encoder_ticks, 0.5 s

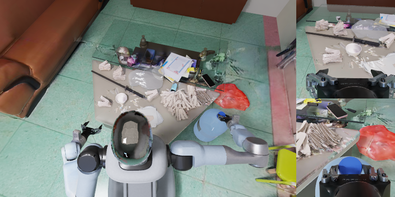R joints -26 0 -58 72 97 9 -14, 398 -694 123, 70 -8 -71, -10 -99 1, 61. L joints 112 -78 -72 -136 -19 33 39, 294 329 255, 78 -22 -58, -26 -97 2, 103. Camera -117 -46 1388, 48 -1 -88, -2 -100 1
1748,2044,1392,2872,3155,2149,1888,61,3325,1159,1225,502,1831,2422,2497,103

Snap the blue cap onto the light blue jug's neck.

1747,2045,1391,2871,3157,2153,1887,59,3325,1159,1225,502,1831,2422,2497,103
